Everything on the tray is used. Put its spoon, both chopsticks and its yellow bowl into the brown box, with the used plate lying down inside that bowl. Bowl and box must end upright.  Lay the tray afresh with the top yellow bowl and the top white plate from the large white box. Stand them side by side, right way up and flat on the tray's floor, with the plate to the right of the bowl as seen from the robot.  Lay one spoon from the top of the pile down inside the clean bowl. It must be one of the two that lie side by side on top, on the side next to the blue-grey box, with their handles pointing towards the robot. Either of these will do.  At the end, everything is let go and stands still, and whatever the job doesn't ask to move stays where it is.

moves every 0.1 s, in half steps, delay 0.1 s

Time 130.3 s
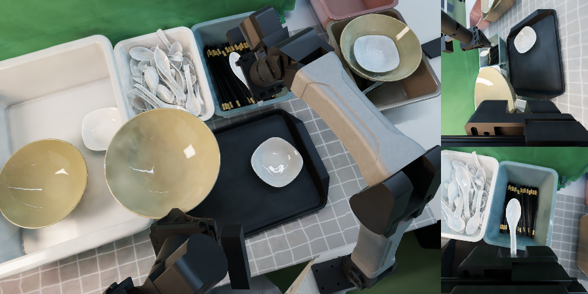C572 R520660328483591538590498543011 L479638259517575564518562423004

L574572499505538490496
L564578500504528488496
L556574507505520485496
L555568510508516482496
L556566514510512481496
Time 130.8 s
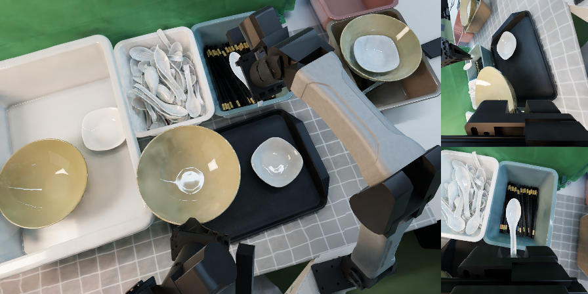C572 R520660328483591538590498543011 L485656256524577558503560420004

L554568514510512481496
L550546514508510482496
L546546515507508483496
L541546513505506485496
L538552510504506488496
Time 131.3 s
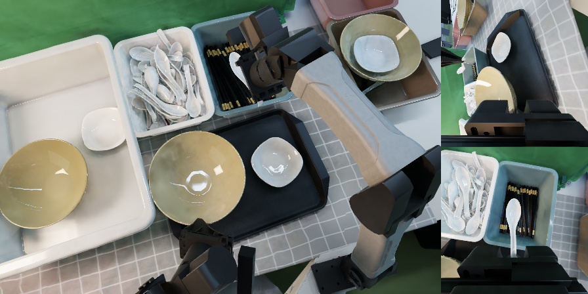C572 R520660328483591538590498543011 L488666257528575560503562421004

L534542507502506489496
L534534507504506488496
L535526509505506485496
L535526509505506485496
L530524506504506488496
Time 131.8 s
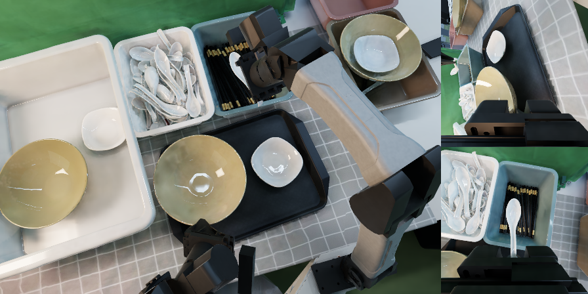C572 R520660328483591538590498543011 L489673257529575560503562422004

L527524505502506489496
L527524505502506489496
L527526505503506490496
L527528505503506490496
L527522503501506491496
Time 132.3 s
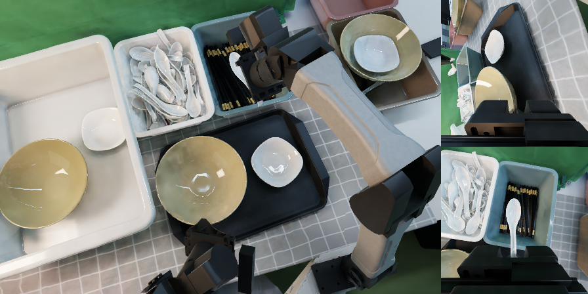C572 R520660328483591538590498543011 L489676257529574560503562422004

L525514504503506490496
L524512502501506491496
L524512502501506491496
L522512503501506491516
L522512503501506491516
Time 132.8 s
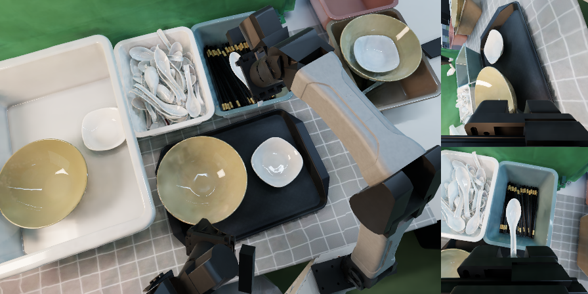C572 R520660328483591538590498543011 L490677258529574561504563422005

L522510501501506491515
L512516493497506497500
L504522488492504503500
L498518490492504503500
L498512490494502502500
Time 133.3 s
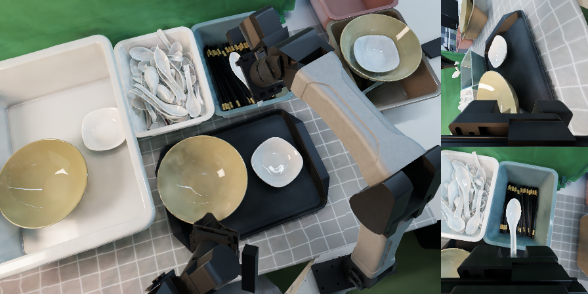C572 R520660328483591538590498543011 L493677259533570563505565424021

L497508492
L496506495
L496504495
L496504495
L495502498
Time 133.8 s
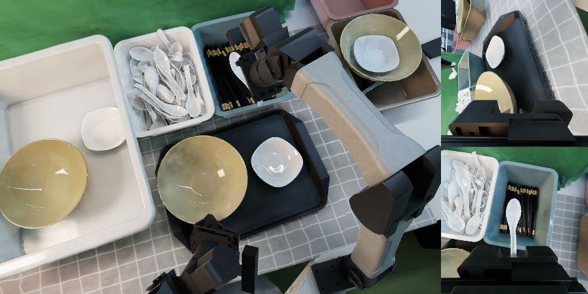C572 R520660328483591538590498543011 L493678258534571561504564423021

L495502498
L495502498
L497502499
hold
hold
hold
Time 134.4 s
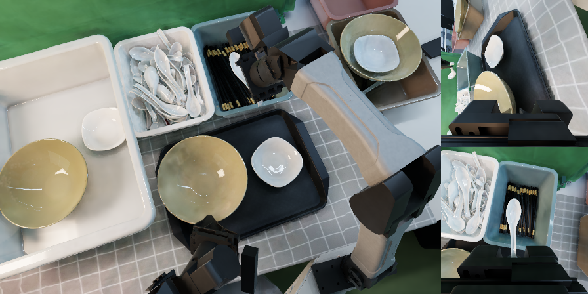C572 R520660328483591538590498543011 L492678258533572561504563423021

L498484490
L498468477
L499452468
L499436468
L499426475
L495422481
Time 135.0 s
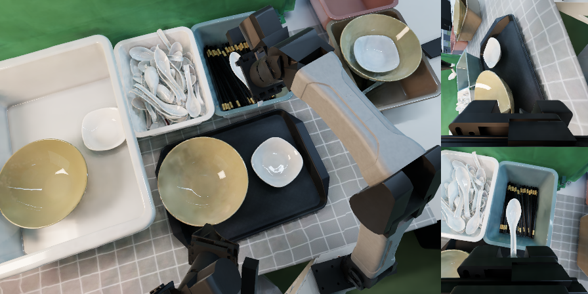C572 R520660328483591538590498543011 L492673251534573559501562422021

L488418491503496497500
L482416496
L477414502
L474414505
L470416505502494499500
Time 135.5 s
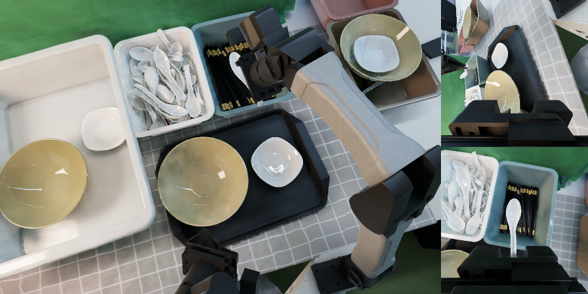C572 R520660328483591538590498543011 L490660249534573559503563422021

L463420505500492500500
R496498472497490499490 L454426502501488502500
R490496444497482499490 L447432500500484500500
R490494419495474498490 L434446500502476499507
R484488404495468498490 L423456500502466499507
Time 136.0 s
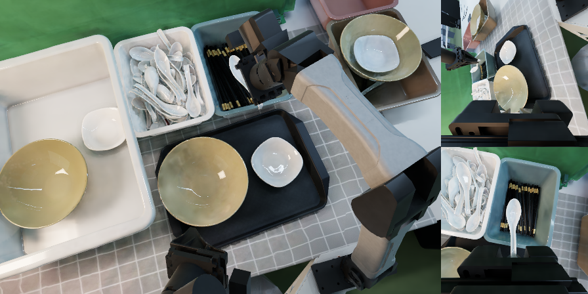C572 R520660325483592536589498546011 L484649250531573561507562422022

R481482405497466499490 L417466500502460499508
R485486405495468498490 L417470500502458499500
R489492404494468496490 L418470502504456499507
R491498403494468496490 L418468502506454498505
R495500398492468495490 L418466502508454497507
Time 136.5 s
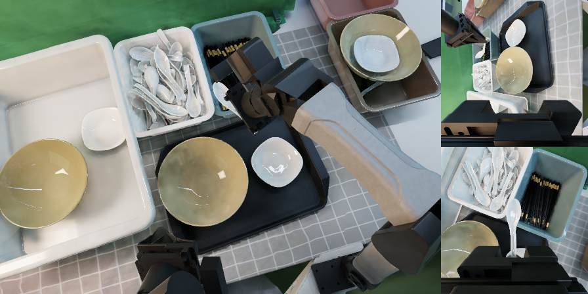C572 R515657306476592530576499565011 L468646249513575565524561425035

R495498398492468495490 L417466500507454495500
R496496401494468494490 L417466500507454495507
R498498405493470492490 L423468500509456495500
R504502428493478492490 L445470501509468497500
R507504438494482494490 L453472500508472497500
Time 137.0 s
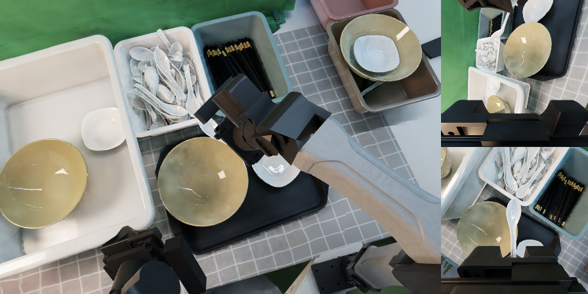C572 R511655289473594522562499579011 L454644248496574567543562434043

R510506445494484494490 L458474500508474497500
R512506445495484493490 L456472503508474497500
R509502448495486493490 L463472503509478497500
R508502459496488495490 L472472504509484497500
R511504466496490495490 L476472504509486495507
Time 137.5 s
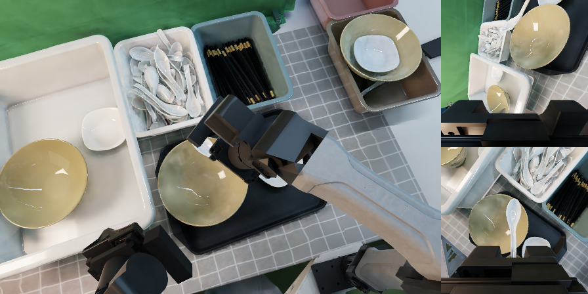C572 R510654281472594519555499584011 L447644248487575565550562439043

R514506469496492495490 L479474506509486495507
R514506467495492493490 L479474506509486497500
R513506466495492493490 L479474506509486497500
R512506468496492495490 L476474504509486497500
R513504472496492495490 L479472506509488497500
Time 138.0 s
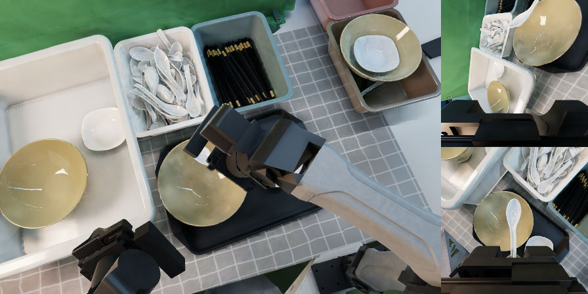C572 R509654277473595517551500586011 L444644247483575564554562443050

R513504476496494495490 L485472505509490497500
R515506482497496497490 L491474505509494497500
R514506484 L494474506509494497500
R514506486 L494476506509496497500
R512504487 L494476506509496497500
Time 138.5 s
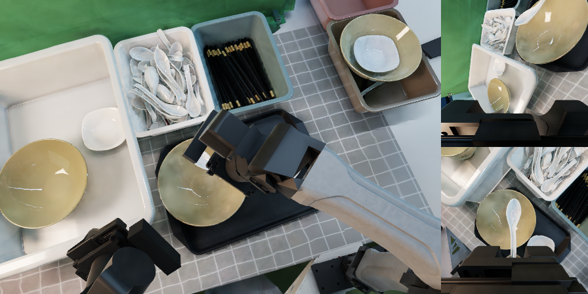C572 R510654276473595516550500586011 L442643247481574564555562444050

R513506489 L496480506508496497500
R509504490 L498486505506498498500
R506504494 L499494504
R502502495
hold
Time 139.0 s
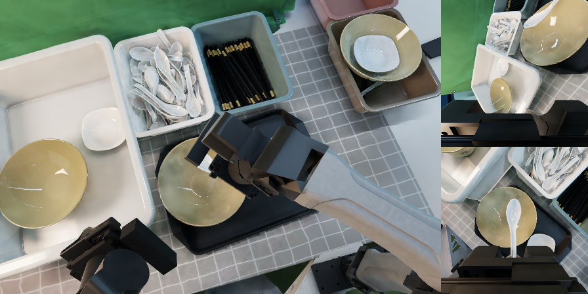C572 R511655275473595515550500587011 L442640248481572566557563447050

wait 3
R492520496498500494490
R482540492494500489490
R473560489492500484490
R467576491489502481490
R474564499493506486490
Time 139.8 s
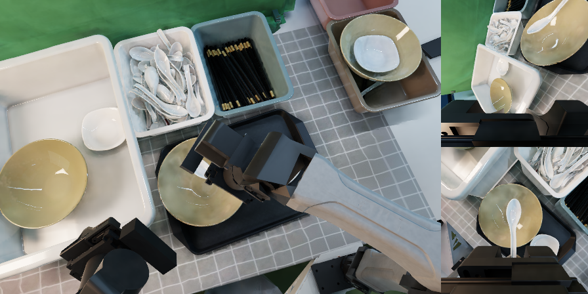C572 R509660271478597510546501589011 L442640248481572566557563447050

R476556504496506489490
R477546506500508494490
R475546507500506494490
R479550507500506494490
R484550510500506494490
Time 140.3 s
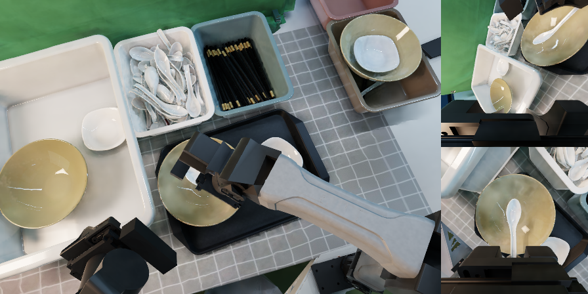C572 R506666270482598507547502588011 L442640248481572567557563448050

R488546513501506496490
R488538513501506497490
R488536513503506497490
R488536513503506497490
R490540512503504497490
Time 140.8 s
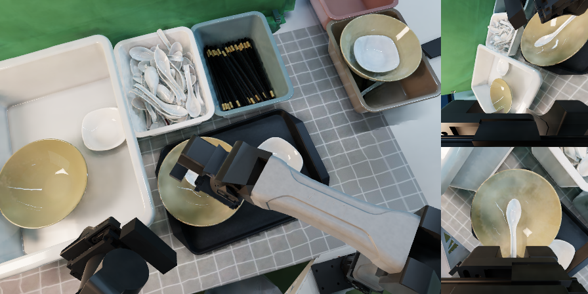C572 R505670270484598507547502588011 L442640248481572567557563448050

R490540512
R491534512
R490526512
R490522512501504497518
R491522512501504497518
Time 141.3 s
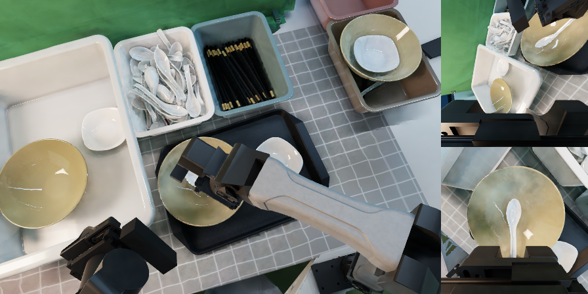C572 R505672270484598507547502588011 L442640248481572567557563448050

R491522512501504497517
R493518509
R496510508
R499502504
hold
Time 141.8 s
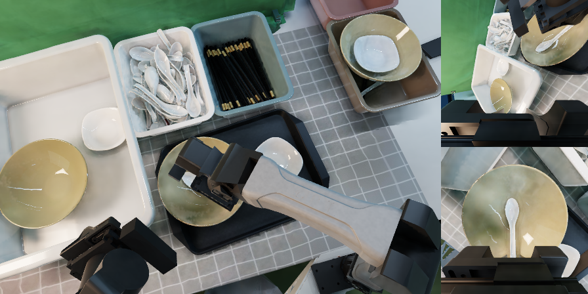C572 R504675271485599508548501588028 L442640248481572567557563448050

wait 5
R502472499
R502444499
R512420504
R521406511
R544414516499500498511
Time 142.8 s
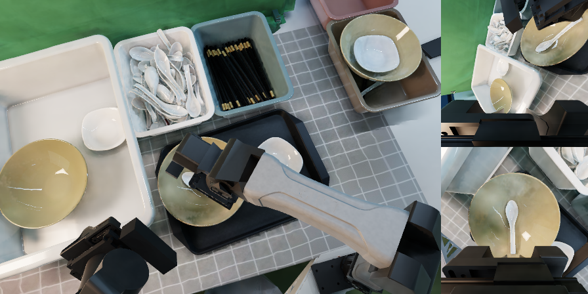C572 R503668272484598508549501587028 L442640248481572567557563447050

R567420520499500496511
R577420523499498498512
R577418523501496502505
R565422521501494504509
R555428516501492504505
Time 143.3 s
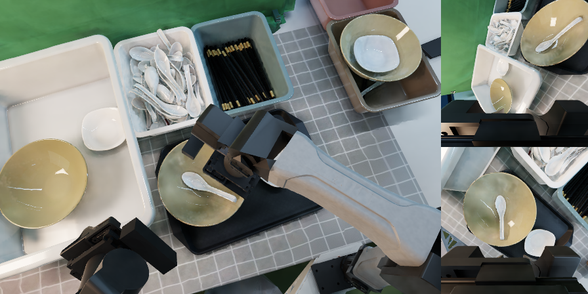C572 R516657278488599509552499585047 L442640248481572567557563447050

R534446505501490504500
R520462497499492504500
R509472490499492504500
R505474492500494506500
R504474494500496506500
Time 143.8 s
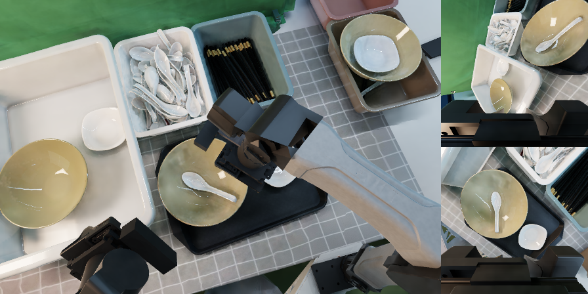C572 R520654280489599508550499586050 L442640248481572567557563447050

R502474495501496508500
R501474497503496508500
R502480499502498506500
R500490500
hold
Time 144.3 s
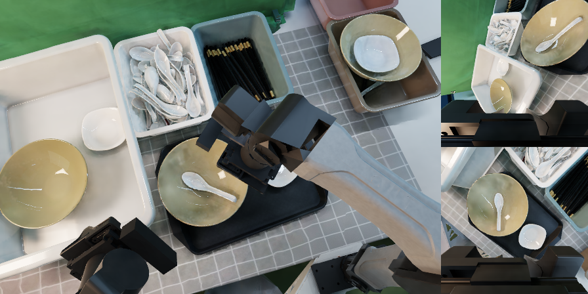C572 R520650279485598509549500587050 L442640248481572567557563447050

R500506500
R500506500
R500506500
R500506500
R500506500
R500506500
R500506500
R500506500
R500506500
R500506500
R500506500
R500506500
R501506502
R500506500
R500504500
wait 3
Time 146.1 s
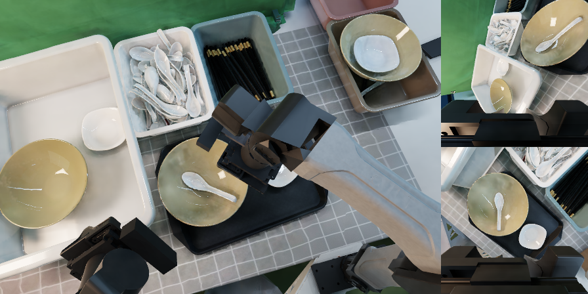C572 R520650279485599508548500587050 L442640248481572567557563447050

hold
hold
hold
hold
hold
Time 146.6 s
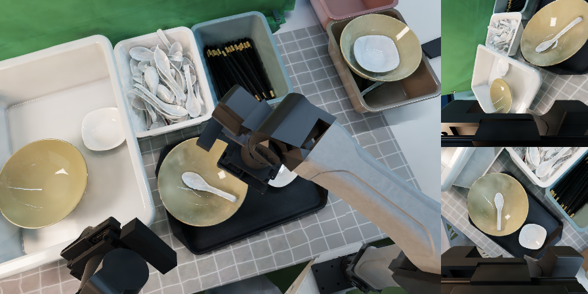C572 R520650279485599508548500587050 L442640248481572567557563447050

hold
hold
hold
hold
hold
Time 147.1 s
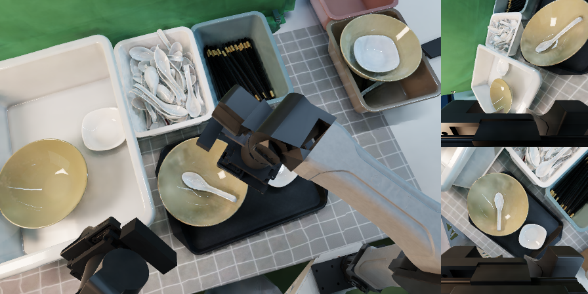C572 R520650279485599508548500587050 L442640248481572567557563447050

done
